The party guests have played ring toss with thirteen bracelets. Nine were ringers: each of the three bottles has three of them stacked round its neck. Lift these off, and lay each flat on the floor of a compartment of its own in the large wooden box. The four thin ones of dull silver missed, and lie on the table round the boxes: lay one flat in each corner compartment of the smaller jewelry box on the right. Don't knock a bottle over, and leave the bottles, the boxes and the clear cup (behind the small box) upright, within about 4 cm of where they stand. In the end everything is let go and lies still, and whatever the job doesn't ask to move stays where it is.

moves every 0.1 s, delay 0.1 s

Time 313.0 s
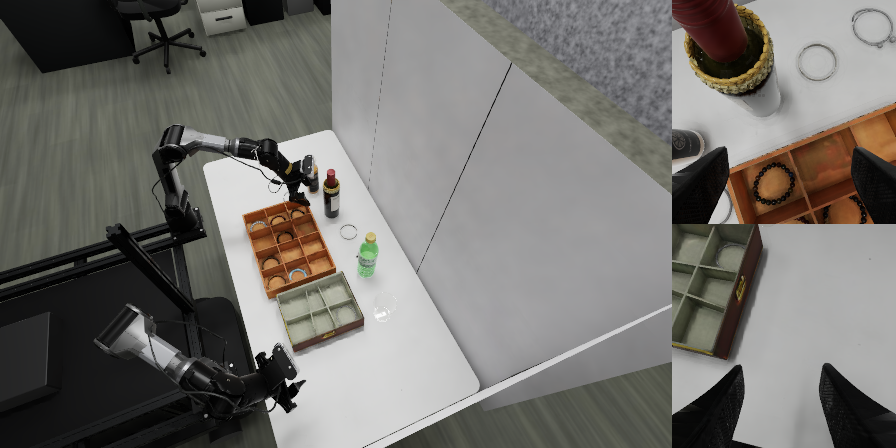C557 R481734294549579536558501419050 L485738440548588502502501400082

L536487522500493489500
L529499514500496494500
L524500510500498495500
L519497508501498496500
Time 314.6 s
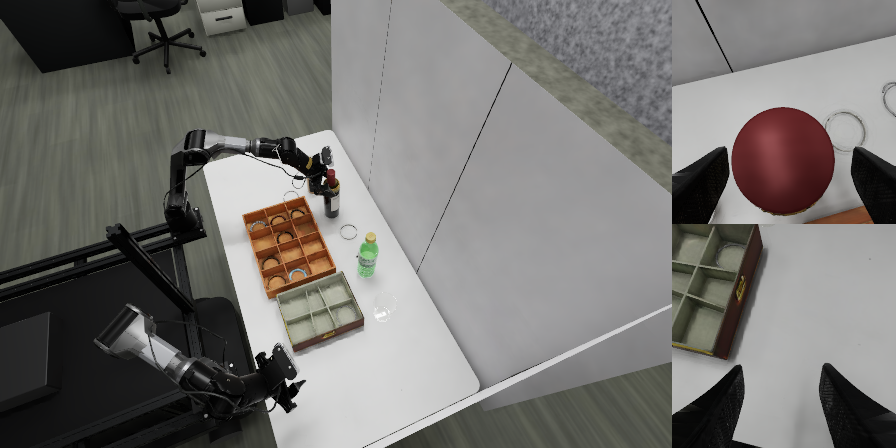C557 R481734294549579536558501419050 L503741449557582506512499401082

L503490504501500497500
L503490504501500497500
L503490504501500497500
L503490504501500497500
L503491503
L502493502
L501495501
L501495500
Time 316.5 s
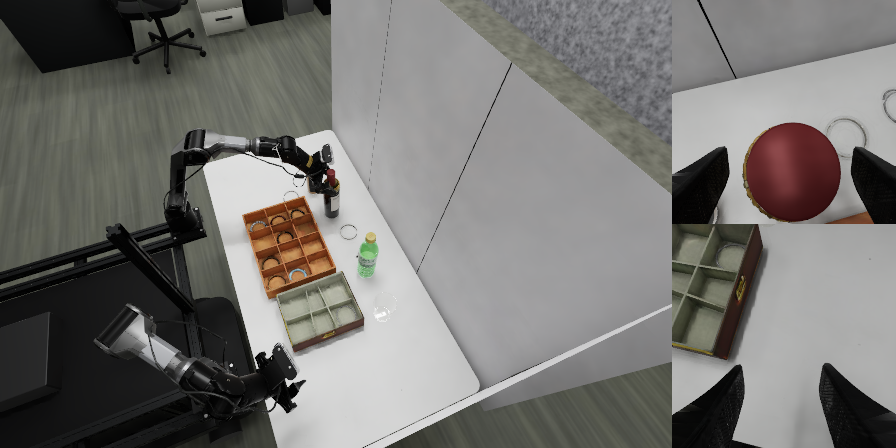C557 R481734294549579536558501419050 L504739449559581507512499401082

hold
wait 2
L499499500500500500495
L499499500500500500495
L499500500500500500492
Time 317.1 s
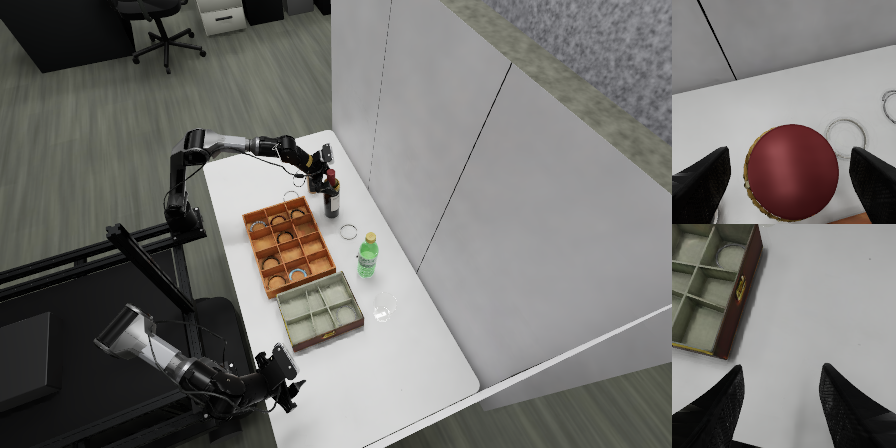C557 R481734294549579536558501419050 L504738449559581507512500401079

L499501500500500500492
L499501500500500501492
L499501500500500501492
L499502500500500501492
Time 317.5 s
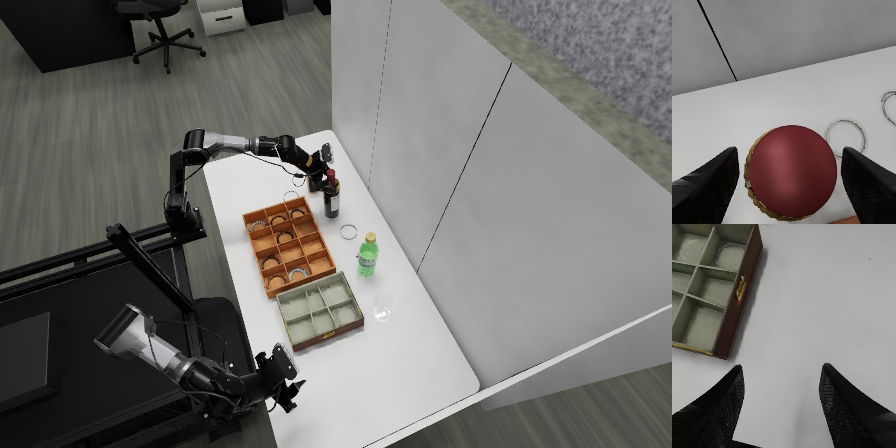C557 R481734294549579536558501419050 L504738449559580507512500401067

L499502500500500501492
L499502500500500501492
L499502500500500501492
L499502500500500501492
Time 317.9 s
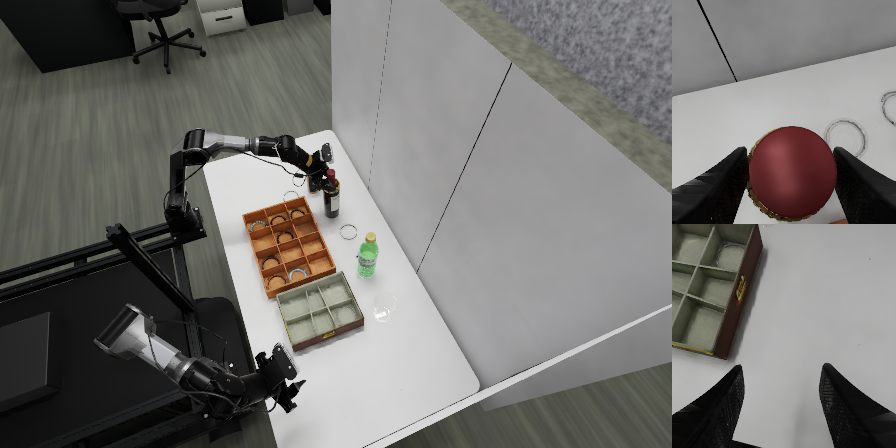C557 R481734294549579536558501419050 L504738449559580507512500401056

L499502500500500501495
L499502499500500501495
L499493500500500501506
L499484500
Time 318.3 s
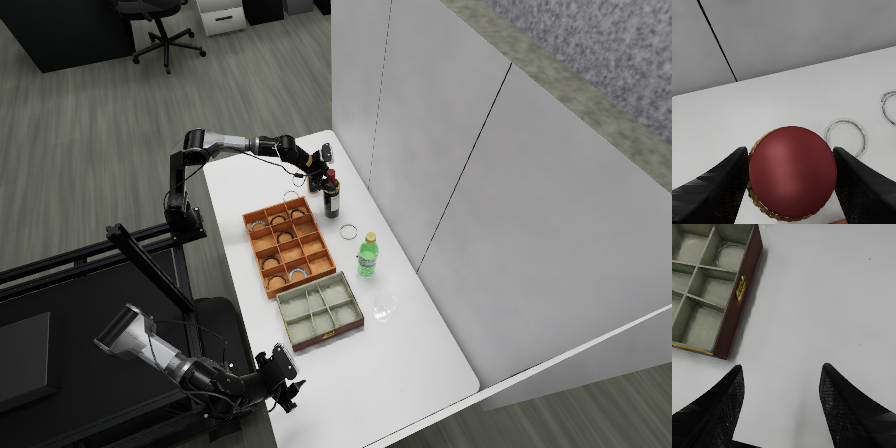C557 R481734294549579536558501419050 L504738449559580507512500401055

L499471500
L499463499
L498459499
L498459499
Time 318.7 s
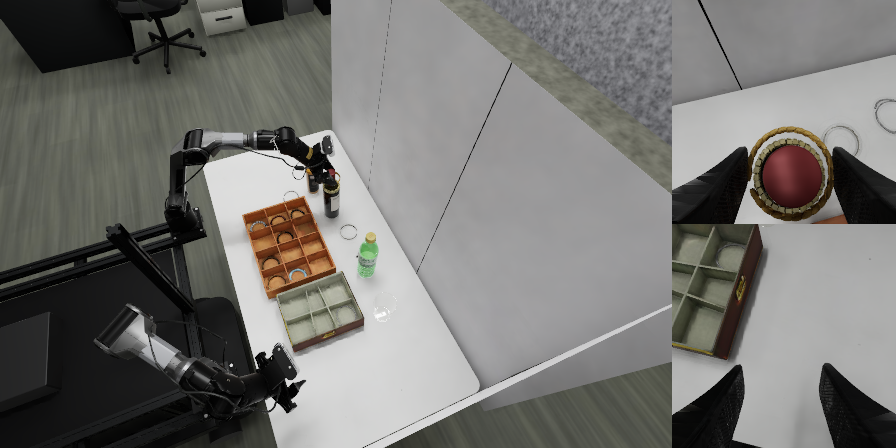C557 R481734294549579536558501419050 L504728450559580507512500401055

L497468499
L497477498
L498492498
L499502499
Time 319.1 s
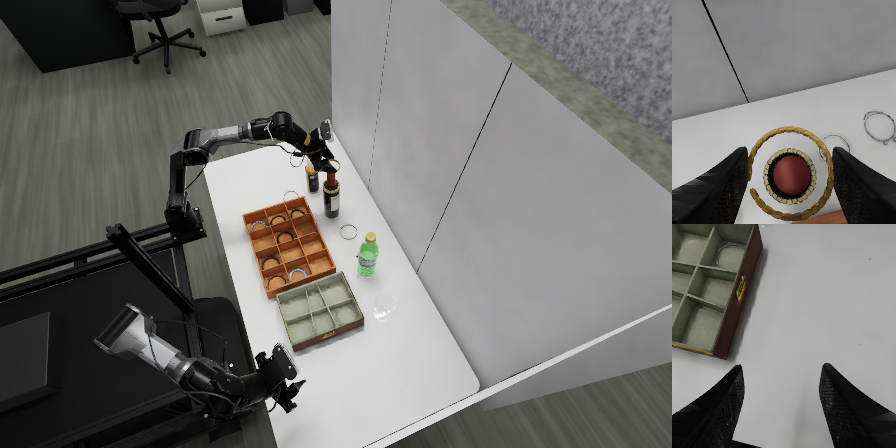C557 R481734294549579536558501419050 L504715450560579508512500401055

L500507499
L501507499
L501506498
L501506499
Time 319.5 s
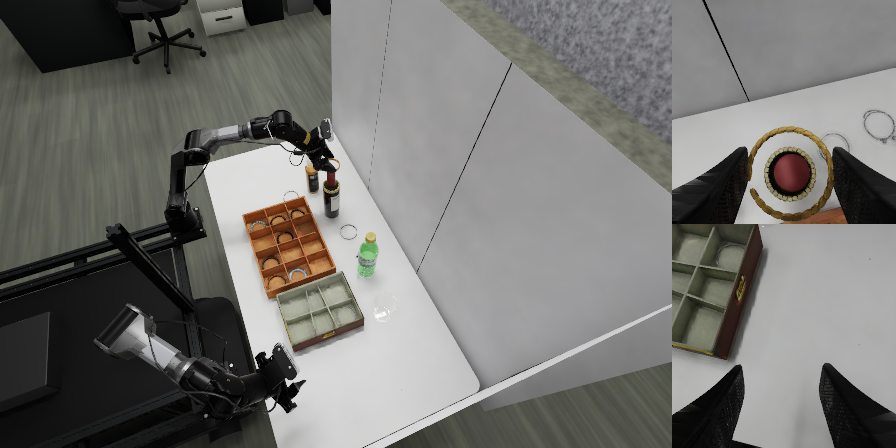C557 R481734294549579536558501419050 L504715450560580508512500401055

L501505499
L501505499
L501505498
L501505499
L501506499
L501506499
L501506498
L501505498
L501506499
L501506499
L500505499
L501506498
L501506498
L500505499
L500505499
L501506499
L501506498
L500506499
L501505499
L489506492500502503500
L477507485500505506500
L468508477501510509500
L465507470502514510500
